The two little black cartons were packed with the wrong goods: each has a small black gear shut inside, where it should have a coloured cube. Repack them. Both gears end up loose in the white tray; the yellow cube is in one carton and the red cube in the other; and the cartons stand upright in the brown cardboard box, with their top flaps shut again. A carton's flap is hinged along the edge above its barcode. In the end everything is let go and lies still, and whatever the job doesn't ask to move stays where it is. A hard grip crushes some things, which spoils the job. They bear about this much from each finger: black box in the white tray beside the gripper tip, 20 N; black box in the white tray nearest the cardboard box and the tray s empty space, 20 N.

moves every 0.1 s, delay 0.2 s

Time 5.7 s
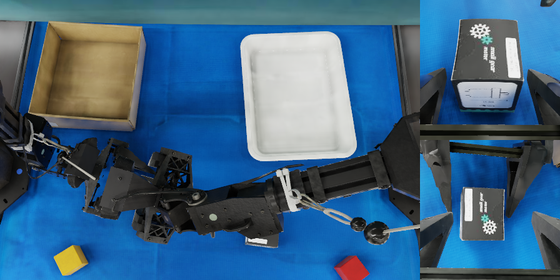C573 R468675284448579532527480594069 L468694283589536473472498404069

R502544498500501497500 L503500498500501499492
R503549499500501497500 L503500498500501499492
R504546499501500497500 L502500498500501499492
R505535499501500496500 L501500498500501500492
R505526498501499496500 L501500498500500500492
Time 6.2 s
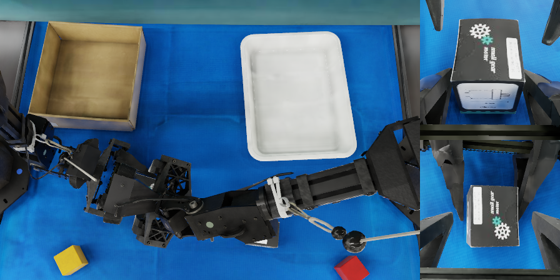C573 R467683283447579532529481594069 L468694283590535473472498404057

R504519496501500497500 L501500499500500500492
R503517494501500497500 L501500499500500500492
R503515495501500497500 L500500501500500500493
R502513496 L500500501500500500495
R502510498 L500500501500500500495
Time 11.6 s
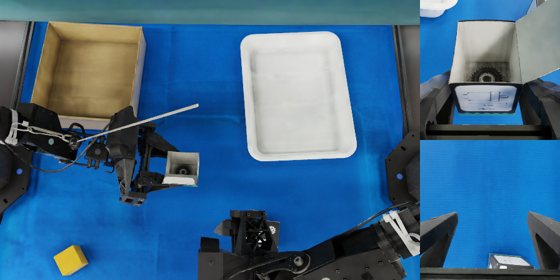C573 R503672254448584513499484599061 L489677290592537488497478403047

R528507495499493496500 L532486513493493499500
R529508495499493496500 L532488514493493500500
R534509495499492496500 L537488517492491500500
R540508494499490496500 L544486521491489500500
R529509495499493496500 L533487516494492499500
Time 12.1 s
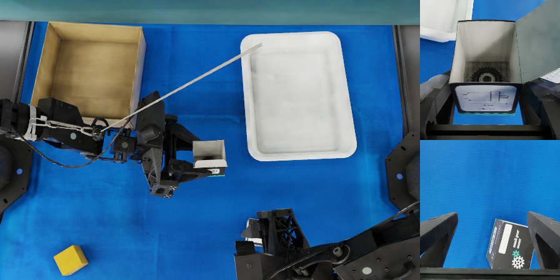C573 R517671252449586504487487598061 L502673295592538494508465407047

R528510496499494496500 L534488517494492499500
R532511496499493495500 L538488518492492500500
R538510494499491495500 L544487520490490500500
R528510495500493496500 L533487518494493499500
R526511496500494496500 L533489517493493499500
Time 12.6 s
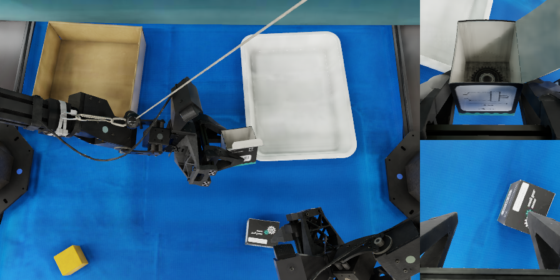C573 R529671250451587497476490597061 L515672299591540499519455413047

R529512497500493495500 L538488518491491499500
R531512496500493495500 L540488519491491499500
R534513496500492495500 L541488521489489500500
R536513495500491495500 L543489521486488500500
R535514496500491495500 L541490520484487501500
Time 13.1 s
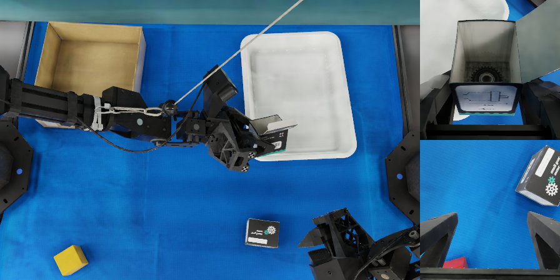C573 R541672248454588489466493594061 L528673305590544504531444423047

R534515496500492495500 L538490519484488501500
R529514498500494495500 L532491517484488501500
R527514497501494495500 L529490516485488501500
R523516498501494495500 L525490514485488501500
R521518499502494496500 L522489513484488500500
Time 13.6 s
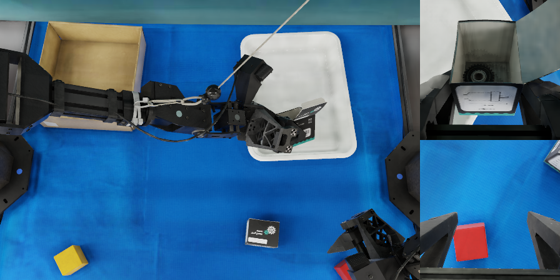C573 R555673246458589481455498589061 L543677311585552508549429449047

R517518500502495496500 L518490512484488500500
R516518499502496496500 L516489511484488500500
R511515500502498496500 L513485509490492499500
R510514500502498496500 L510485509490492500500
R509514500502498496500 L510485508489491500500
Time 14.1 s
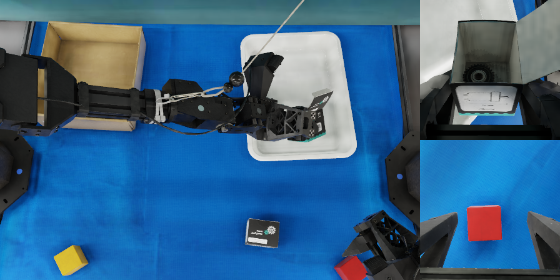C573 R561676245460589477449499586061 L548681313580559509559423475047

R509514500502498496500 L509484508491492499500
R509514500502498496500 L508486508490491499500
R509514500503498496500 L507485508489489500500
R508513501503498496500 L506484508492492500500
R508513501503498497500 L507480508482483496500
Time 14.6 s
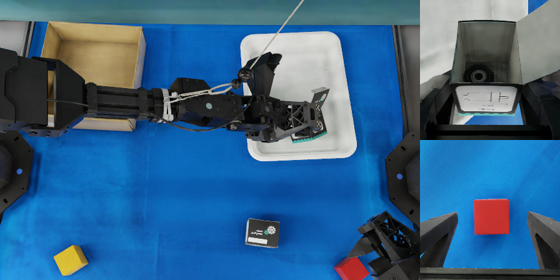C573 R564678245462589475447500585061 L549684313576564508565424496047

R508513501502498497500 L507480508470472493500
R507512500502498497500 L507480508462465491500
R505510501503500497500 L506480507461465491500
R503510502503500496500 L506480507461464491500
R503510502503500496500 L506480507460464491500
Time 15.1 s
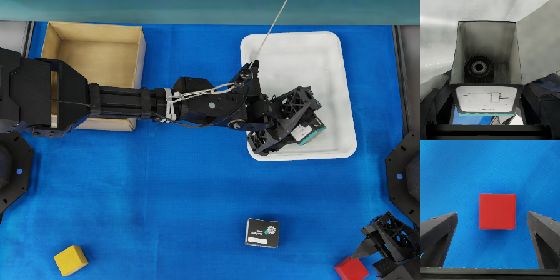C573 R566679244462589474445501583061 L549685313574566509554433551047

R502510502503500497500 L505481507460464492500
R501509502503500497500 L505481507460464492500
R501508502503500497500 L505481508476478486500
R500505501 L505481508492491480500
R500503501 L504481506501497475500
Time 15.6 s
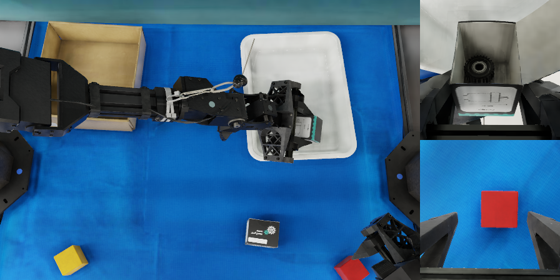C573 R566680244464590475444501583061 L549685313575566510506479597047

L505476506502498473500
L505474505502500481500
L504477504502501490500
L503481505501500495500
L503481506501499496500
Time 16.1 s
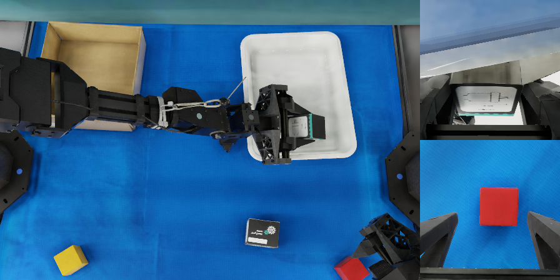C573 R567682245466591477444500583061 L550684313589544512496481598047

L503482506500499497500
L503482506500499497500
L503483506
L503482504500499497500
L503485502
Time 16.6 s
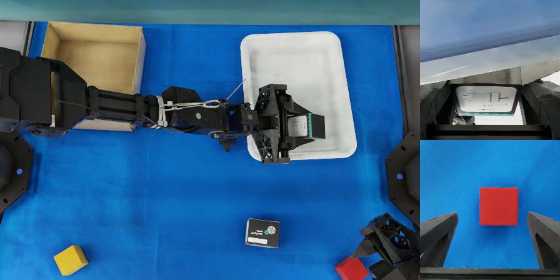C573 R567682245466591477444500583061 L549684314589543512496481598047

L503490500
L502494500
L502496500
L501498500
hold
